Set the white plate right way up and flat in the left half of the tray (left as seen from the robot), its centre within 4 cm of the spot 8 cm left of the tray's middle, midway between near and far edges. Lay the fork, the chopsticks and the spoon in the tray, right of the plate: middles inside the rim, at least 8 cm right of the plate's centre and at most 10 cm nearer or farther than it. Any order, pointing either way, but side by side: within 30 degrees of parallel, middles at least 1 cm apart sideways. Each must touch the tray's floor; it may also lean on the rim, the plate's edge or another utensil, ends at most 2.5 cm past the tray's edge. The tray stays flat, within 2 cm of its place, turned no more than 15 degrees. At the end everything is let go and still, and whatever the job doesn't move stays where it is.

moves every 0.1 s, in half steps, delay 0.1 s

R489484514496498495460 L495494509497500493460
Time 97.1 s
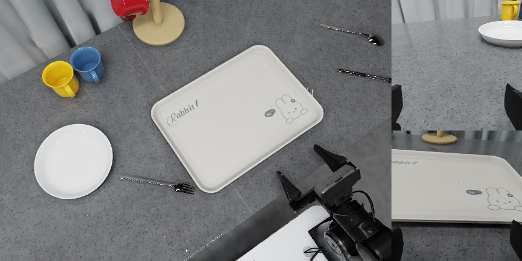C567 R555674304451527583584489553100 L432669224447518583585513551100

R479468527493498493460 L488486519495498485460
R469448549494498491460 L482476529497496479460
R466422566498496492475 L481452535502496478467
R463414576503500492488 L479436541506496478480
R474430557506502494500 L486440531508496486494
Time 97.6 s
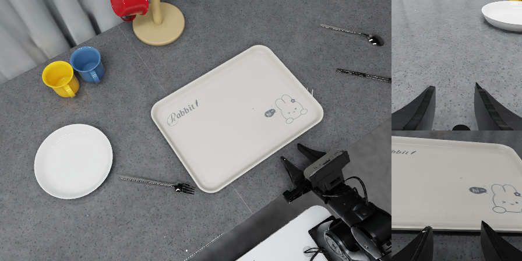C567 R552673310454540579583489555042 L430672227449533579585507552036

R486448534509502501500 L490450520511498493500
R494460517510502504500 L494458513511500497500
R496464514510500504500 L496462510512500500500
R496464514510500504500 L496460510512500500500
R496464514510500504500 L496460510512500500500
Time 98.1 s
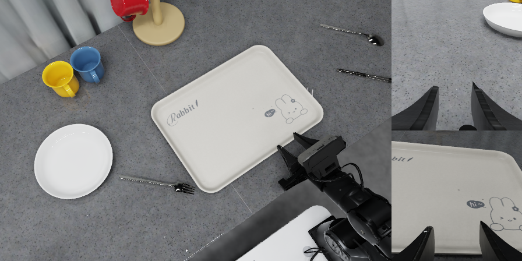C567 R550670314455542579583487554041 L429669229450536579585503553032

R498468511508500503500 L497468508509500501500
R499480506 L497480505506500501500
R498490503 L498490503
L499496502
hold
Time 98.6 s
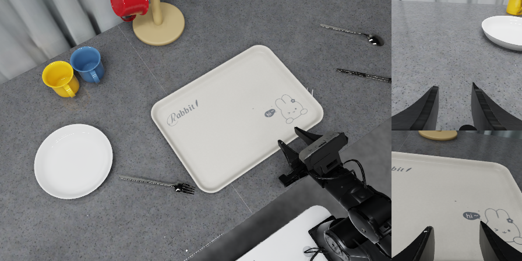C567 R549666316455539580583485554041 L429665230449532580585501553032

hold
hold
hold
R507490519497506493500 L496496510498500492500
R513480536494510487500 L490492520495498485500
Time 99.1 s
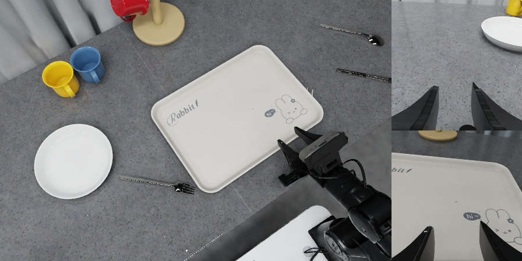C567 R549665316455539580583486554041 L429665230449532580585501553032

R522474556491514480500 L487490529493498477500
R526476565487514475500 L486492534491498473500
R529478567484512473500 L486496534489498472500
R531482568480510476500 L489500533487498471500
R532486567479508480500 L490502531487498471500
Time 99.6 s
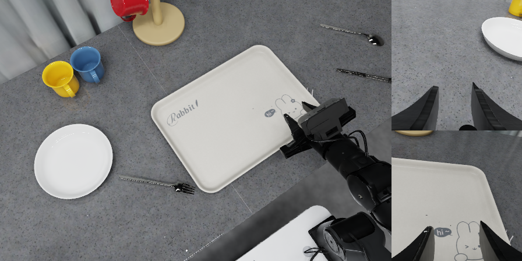C567 R554658331470550581586477546041 L425662238454544577582489556032

R532488567478508482500 L490502531487498471500
R521496541484504488500 L496504518491500480500
R525496539485502491500 L497506517491500480500
R531496545483500489500 L496506521489500477500
R535494557481500488500 L497502528488500474500
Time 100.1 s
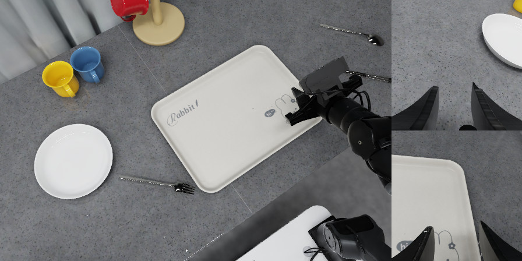C567 R561657346480562575585473545041 L422661245460555573578479558032

R521494534485498493500 L501504517491500480500
R525498532486496496500 L504508517490498478500
R532498536485496498500 L502506520490498475500
R537496546483494497500 L502506527487500471500
R522494525488494500500 L508504514489502479500
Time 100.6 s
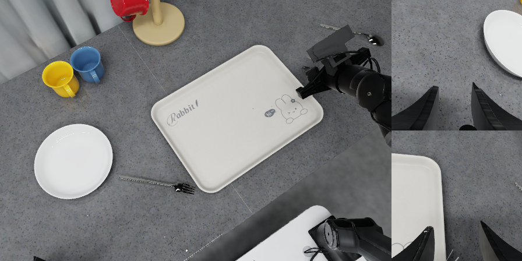C567 R569658360483570569584473548041 L420662253468565569573471562032

R524496522488494500500 L508504514490500478500
R529496525489492503500 L507504516491498473500
R538496538486490503500 L505504522490498470500
R522490518491490504500 L510502511492500479500
R520490513492490505500 L511502512493500477500
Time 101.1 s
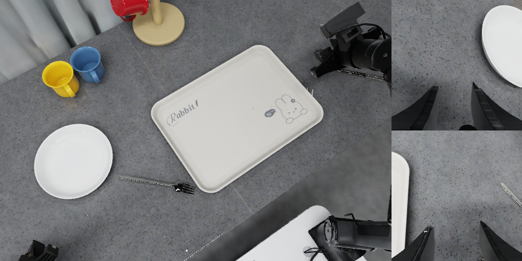C567 R579661371483575563582475551041 L418663259476573565568465565032

R527490514493488507500 L511502516491498473500
R537490523493486507500 L510502522491498469500
R518484509495488509500 L514500508492498474500
R518482504496486510500 L515500507491500476500
R525482506496484510500 L516498512491500473500
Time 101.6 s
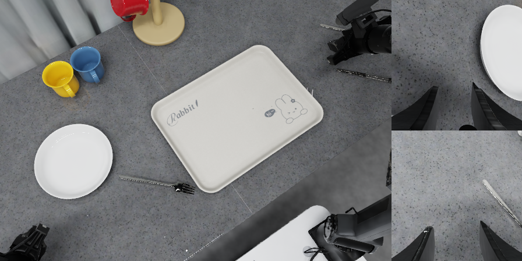C567 R589665380480578560581478555041 L416665266485578560560459568032

R535482512498482511500 L514498518491500469500
R514476500499486509500 L519494507492500474500
R515474495501484510500 L520494505492500474500
R519474495502482513500 L520494510492500471500
R528472501503480514500 L520494513491500469500
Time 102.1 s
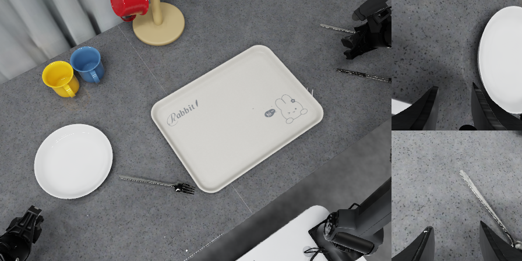C567 R601670386477579557578480559041 L414667272494583556553455572032

R511466493503482514500 L523490505494500472500
R501460487506482513500 L526486500494502475500
R492454483507482511500 L528482496495502478500
R490450482507482511500 L529480495497502479500
R484448481507484511500 L529480492497502479500
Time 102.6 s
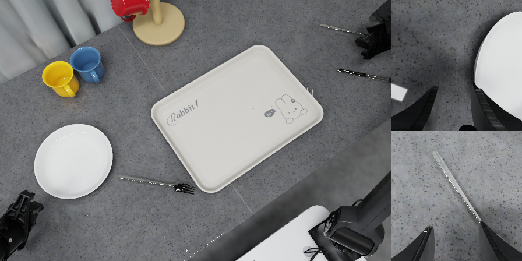C567 R614676390472577557575481563041 L412671278503585552545452576032

R478444479506484513500 L531476488497504482500
R472440480506486513500 L530474486498504485500
R468438480506486513500 L533472485498504485500
R466436479507486511500 L534472483498504485500
R466436479507484511500 L534470483498504485500
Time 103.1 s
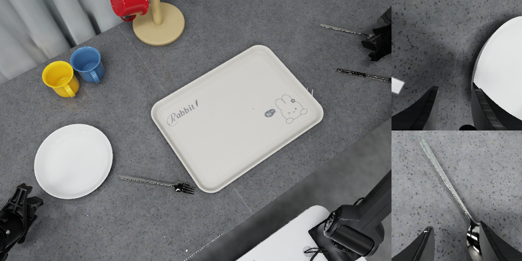C567 R618679391470577557575482564041 L411673281506586551542452577032

R466434479507484511500 L532470482498504485500
R462432479506486513500 L533468481500504486500
R455430477506486513500 L535466477500506488500
R451428477505486510500 L536464475500506488500
R449426476505486510500 L536464475499506490500
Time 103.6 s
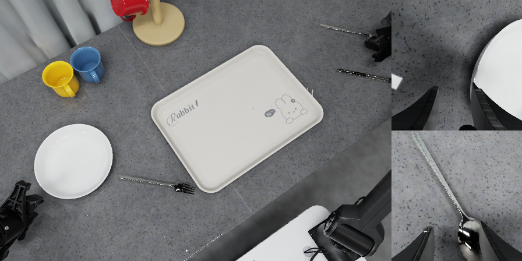C567 R621680392469576557574481564041 L410674282509586550540451578032

R449426476505488510500 L535464474501506491500
R449426476505488510500 L533466478500506493500
R455432477505488510500 L525474483501504494500
R463444480505490508500 L518490486499504494500
R474466484502492504500 L510500492
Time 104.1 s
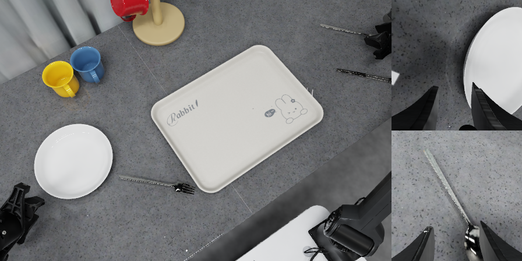C567 R616673391464573558573483567041 L414668280512585551539449576032

R487486490 L506506494
R494498494 L504506498
R499504497 L501504498
R500502500
hold
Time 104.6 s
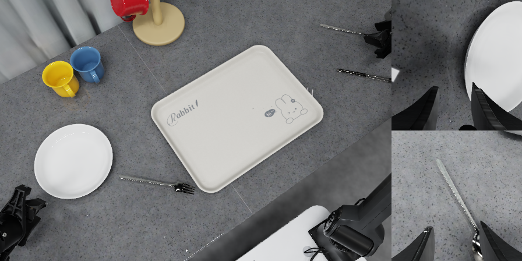C567 R615671389463573557571483568041 L415669279514586550539449577032

hold
L504508524
L509514546
R506522520500494496500 L507522549
R512544541501488491500 L504526543
R514556549500484488500 L495524530
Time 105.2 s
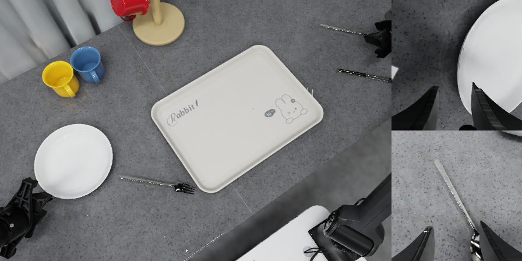C567 R616672392462573558570481569041 L417672284516586549539449577032

R498564546495488492500 L494526529
R483562539490494496500 L496532533
R479546530492498497500 L499532532
R483534524495500497500 L501530529
R491522518 L500524523
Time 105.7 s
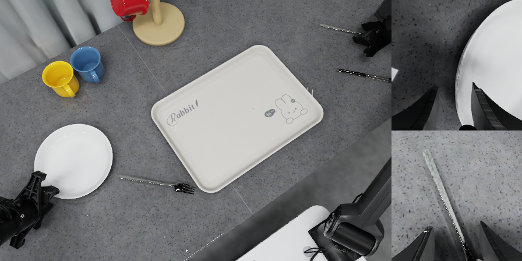C567 R613684399460575552565483574041 L417678288515586549539450577032

R495516516 L499522521
R500516512 L498514515
R503520511 L498508511
R505520508 L497502508
R503522507 L497502508
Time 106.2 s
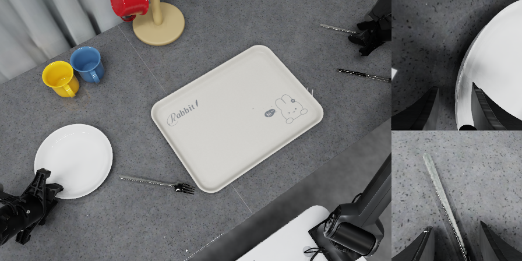C567 R612684400460575553565483574041 L417681289515586549538449577032

R503522507498500496460 L497502508502500504468
R504522505498502496460 L497502508502500504468
R504520505498502496476 L499502506501500503483
R503522502 L498502503
R502520501
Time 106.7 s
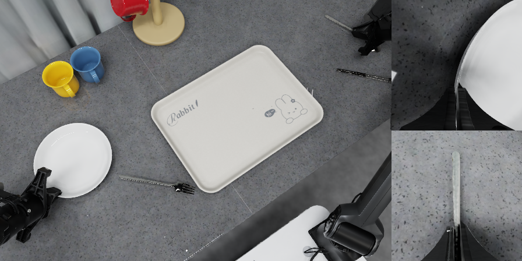C567 R612684401461575553565481574005 L417681290514586550539449577004

R503518499
R501516498
R500494496498500499497 L499482502
R501472494503500499497 L500464500
R499438483507500497497 L501434498
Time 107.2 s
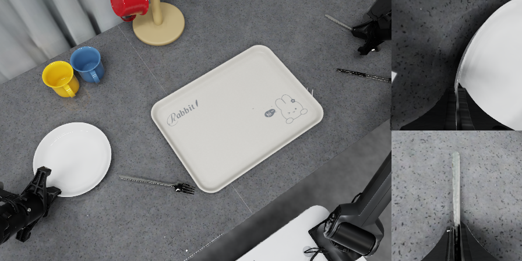C567 R612684401461575554565481573005 L417680291513586550539449577004

R497408475512500496497 L501410498
R498414477512498496497 L502426497
R500424488512498496497 L503448495
R500442496510498499497 L503470495
R498456496507498500497 L500476496
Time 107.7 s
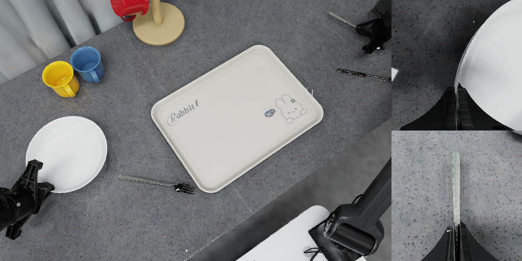C567 R612679399463575555565479573005 L417672291514587548539451578004

R499456497508498498497 L499476497
R501456498508498498497 L499476497
R500460500508500498497 L500478500
R500470500507500500497 L500486500
R499484502 L500494500
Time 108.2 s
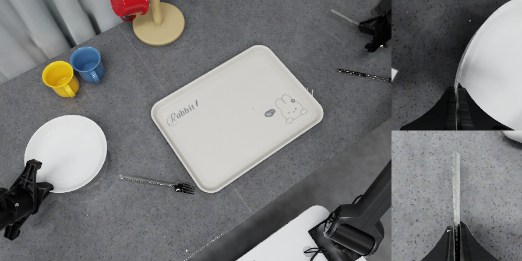C567 R612675398463574556565477573005 L417669291514586549539450577004

R499494502
hold
hold
hold
R483496489498502503497 L523494505
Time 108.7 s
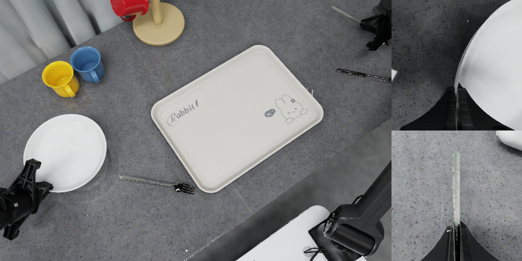C567 R612673398463573557564476573005 L417669291514586549539450577004

R467492477495504504497 L545488511
R447490467494508506497 L569484517
R438490467494510506497 L582486523
R435492464494510506497 L585488522
R457498478495508504497 L555496518
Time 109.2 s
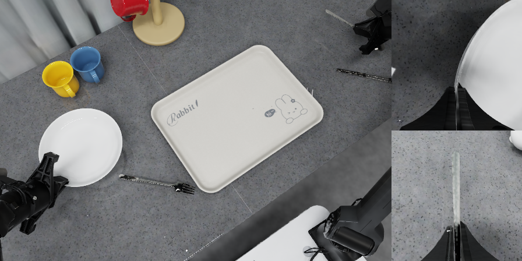C567 R604670392462574556567481572005 L428665293514586549540450577004

R458504476495508504497 L552498518
R453506473495510504497 L562498522
R444508465492510505497 L571496525
R457510478493508503497 L553498521
R460512477493508503497 L552498523
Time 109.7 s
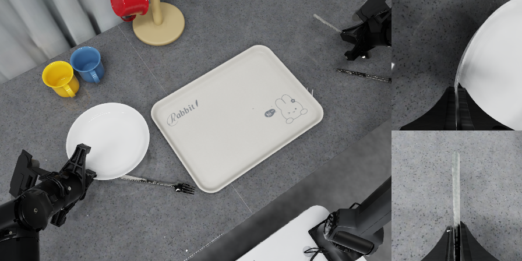C567 R593667385463574555571484569005 L443665296514587547539451578004

R456516473492508505497 L559494527505498503497
R447518465491510504497 L568492530507498504497
R463518477492508502497 L551492527507498504497
R463520477492508502497 L550494529507498504497
R460524470490508501497 L557498533506498506497
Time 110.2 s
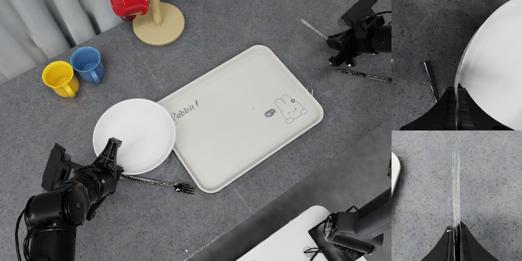C567 R582665378462574555575489565005 L457664299514587547539452579004

R449526464489508503497 L567500537506498506497
R465526476491506499497 L551504532504500505497
R467528477491508499497 L552504530504500505497
R463532472491510499497 L561506531504500505497
R451534465488510500497 L569508533504500505498
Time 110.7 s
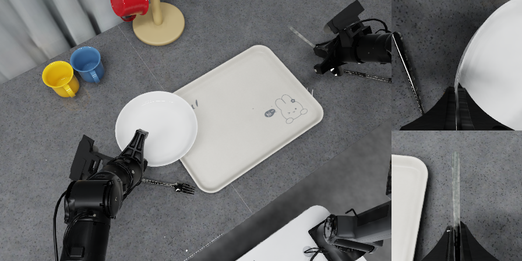C567 R573665371462575554578494563005 L469663303513587548538451578004

R467532477491506499497 L551508524504502505497
R468534480491508499497 L552510523503500507497
R465540476491508499497 L559510527503500507497
R455544470488510500497 L567510532505500508498
R471540482490508496497 L551508524505502508497
